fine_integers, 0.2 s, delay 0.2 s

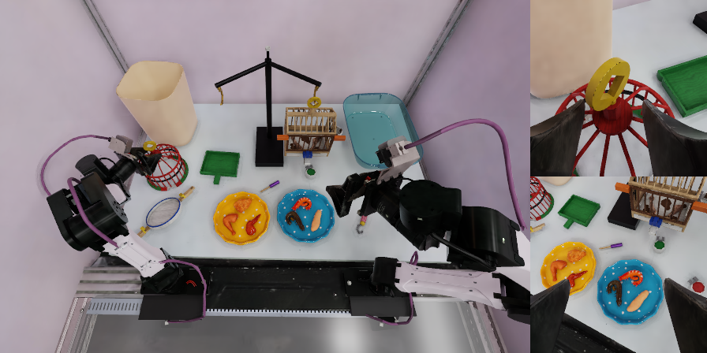R 155 -153 359, 84 45 -29, 42 -89 -15, 86. L 396 422 147, 89 -45 -8, -45 -89 -3, 52. Camera -123 9 849, 51 3 -86, 1 -100 -3
15529,-15282,35865,-22298,-3665,-15847,8560,39566,42242,14682,20484,-5200,19069,5210

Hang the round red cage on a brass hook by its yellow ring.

15531,-15283,35871,-22296,-3661,-15849,8560,39920,42178,14299,20635,-4801,18948,5148
